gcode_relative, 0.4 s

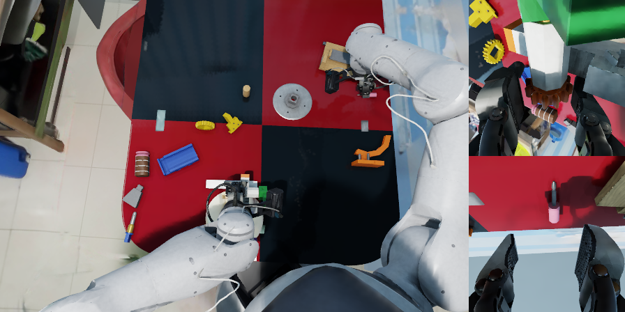R 318 -652 72, -27 -27 -92, 70 -71 1, 57. L 323 -88 153, 39 -32 -87, -65 57 -50, 42. Camera 253 -33 994, 17 -14 -97, -64 -77 0

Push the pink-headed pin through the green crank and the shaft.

T1 G91 G1 X-0.9 Y-7.3 Z-6.2 A-0.3 B0.6 C0.0 S56.8
T2 G91 G1 X0.0 Y0.0 Z0.0 A0.0 B0.0 C0.0 S0.6
